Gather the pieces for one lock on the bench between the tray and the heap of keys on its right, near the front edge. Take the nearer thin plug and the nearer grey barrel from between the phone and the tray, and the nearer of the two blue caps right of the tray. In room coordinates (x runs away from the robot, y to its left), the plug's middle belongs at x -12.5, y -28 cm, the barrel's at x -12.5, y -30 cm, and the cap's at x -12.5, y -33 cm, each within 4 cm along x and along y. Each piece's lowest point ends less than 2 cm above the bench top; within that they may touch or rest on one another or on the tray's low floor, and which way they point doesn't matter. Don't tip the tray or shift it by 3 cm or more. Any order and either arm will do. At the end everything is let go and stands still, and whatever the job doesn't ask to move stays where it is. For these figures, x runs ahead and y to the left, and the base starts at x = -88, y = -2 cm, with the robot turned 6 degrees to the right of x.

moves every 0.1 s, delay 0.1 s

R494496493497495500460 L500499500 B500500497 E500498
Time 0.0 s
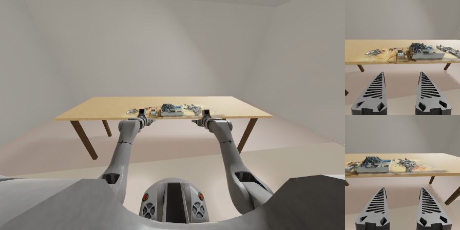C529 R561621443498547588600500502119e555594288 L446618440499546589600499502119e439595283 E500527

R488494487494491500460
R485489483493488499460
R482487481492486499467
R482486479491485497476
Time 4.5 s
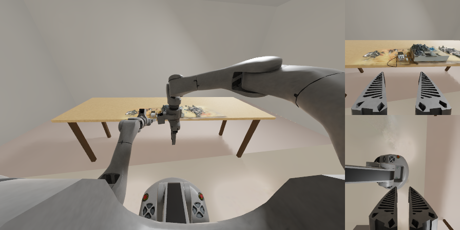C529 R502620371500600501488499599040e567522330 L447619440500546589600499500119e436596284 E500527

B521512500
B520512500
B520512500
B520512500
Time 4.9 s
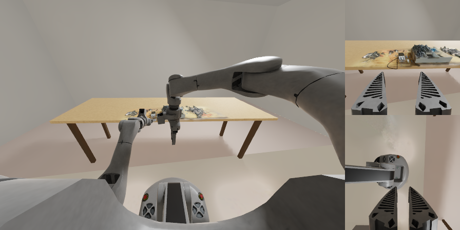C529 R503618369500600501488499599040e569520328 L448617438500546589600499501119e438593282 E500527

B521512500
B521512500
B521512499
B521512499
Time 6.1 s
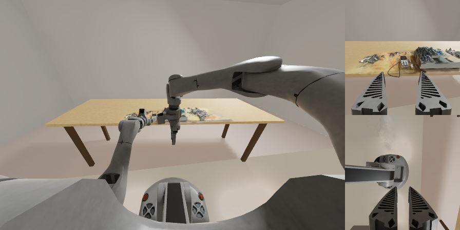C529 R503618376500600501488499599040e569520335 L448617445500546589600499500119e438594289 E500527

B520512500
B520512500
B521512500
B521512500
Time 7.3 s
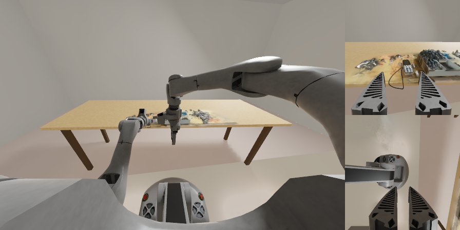C529 R504618374500600501488499599040e569521333 L448618443500546589600499500119e439594287 E500527

B521512500
B521512500
B521512500
B520512500
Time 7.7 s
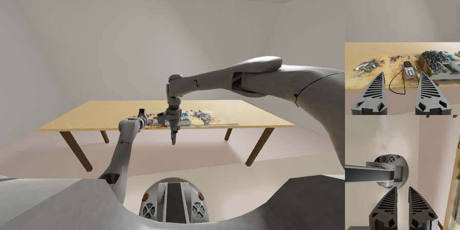C528 R502613374500600501487499599040e568516334 L447613443500546589600499501119e438589287 E500527

B520512500
B520512500
B521512500
B521512500
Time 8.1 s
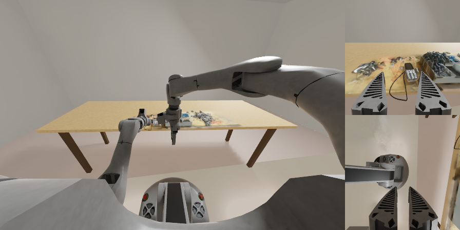C528 R502616372500600501488499599040e568519332 L446616441500546589600499501119e437592285 E500527

B521512499
B521512499
B521512500
B521512500
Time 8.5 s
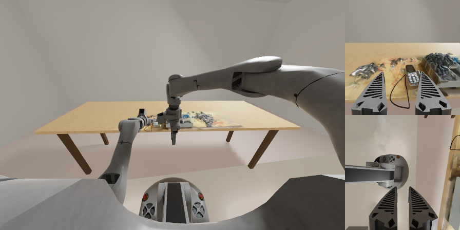C529 R501621375500600501488499599040e567523334 L446620444500546589600499500119e437597288 E500527

B521512500
B521512500
B521512500
B521512500
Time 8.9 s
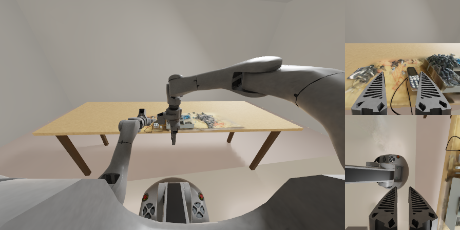C529 R504619371500600501488499599040e569522330 L448618440500546589600499500119e439595284 E500527

B521512500
B520512500
B520512500
B520512500
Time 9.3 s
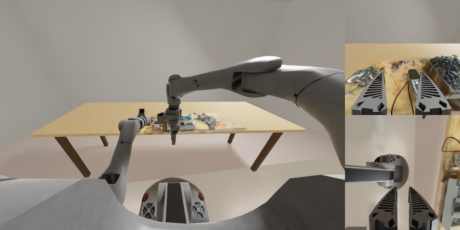C530 R499620371500600501486499599040e566523331 L443620440499546589600499502119e436596284 E500527

B521512500
B521512500
B521512500
B521512500
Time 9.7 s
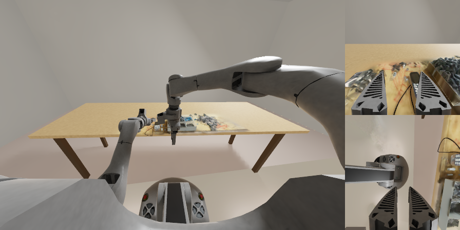C528 R501617374500600501487499599040e567519333 L445616443500546589600499501119e437593287 E500527

B521512500
B521512500
B521512499
B521512500
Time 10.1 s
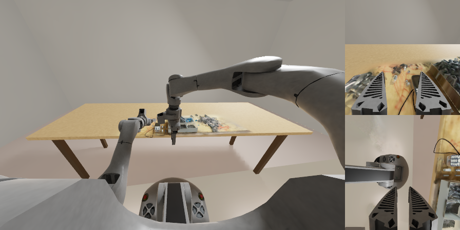C529 R502618373500600501487499599040e569521333 L446618441499546589600499502119e438594285 E500527

B521512500
B521512499
B521512500
B521512500
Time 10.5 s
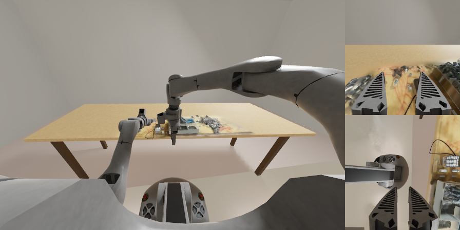C529 R502617372500600501488499599040e567520331 L446617441500546589600499500119e437593285 E500527

B521512500
B520512500
B520512500
B520512500
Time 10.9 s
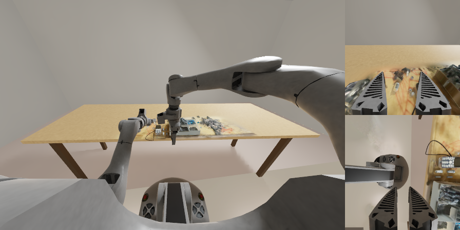C529 R503619371500600501488499599040e569522330 L449619441501546589600499500119e438595285 E500527

B521512500
B521512500
B521512500
B521512500
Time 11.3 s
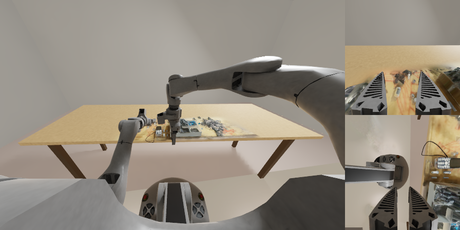C528 R502619371500600501488499599040e567521330 L447618441500546589600499500119e436594285 E500527

B521512499
B521512499
B521512500
B521512500
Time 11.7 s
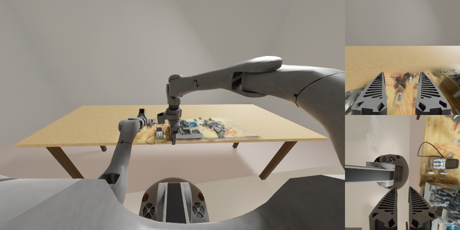C529 R504619372500600501488499599040e569521332 L448618442500546589600499500119e439594286 E500527

B521512500
B521512500
B521512500
B521512500
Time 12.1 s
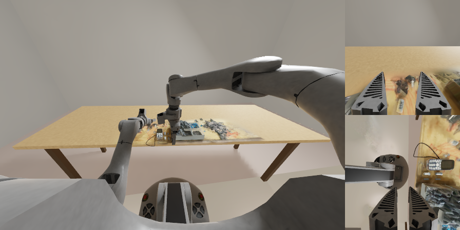C528 R503618376500600501488499599040e569521335 L448618445500546589600499501119e438594289 E500527

B521512500
B521512500
B520512500
B520512500
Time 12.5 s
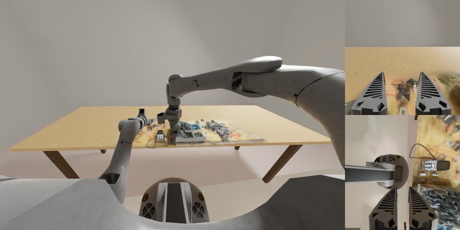C530 R503619367500600501487499599040e569522327 L448618436500546589600499501119e439595280 E500527

B520512500
B521511500
B521511500
B521512500
